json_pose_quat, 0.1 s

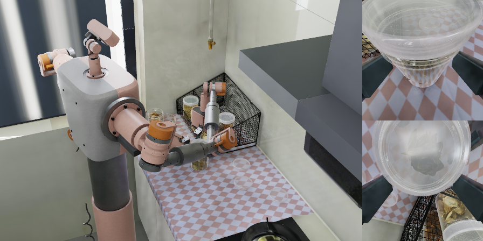R 486 -37 138, 1 -1 -100, -13 99 -1, 76. L 432 -29 92, 74 -36 -57, -44 -90 0, 77. Camera -549 -1267 1354, 49 67 -56, 81 -59 0
{"right": {"position": [0.486, -0.037, 0.138], "rotation": [0.004, -0.064, 0.998, -0.004], "gripper": 0.076}, "left": {"position": [0.432, -0.029, 0.092], "rotation": [0.104, 0.864, -0.201, 0.450], "gripper": 0.077}}

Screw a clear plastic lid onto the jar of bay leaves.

{"right": {"position": [0.486, -0.042, 0.137], "rotation": [0.004, 0.018, 1.000, -0.003], "gripper": 0.070}, "left": {"gripper": 0.070}}
